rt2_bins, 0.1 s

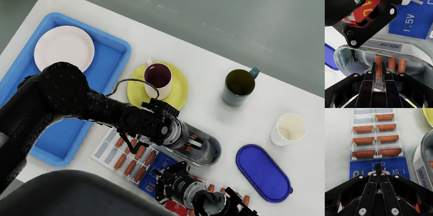R 240 51 17, 15 69 -71, 98 -21 0, 0. L 354 4 38, 21 -36 -91, 6 93 -35, 13. Camera 112 -23 1000, 30 14 -95, 42 -91 0

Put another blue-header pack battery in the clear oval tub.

0 128 128 128 128 128 128 254 128 129 129 130 128 128 180
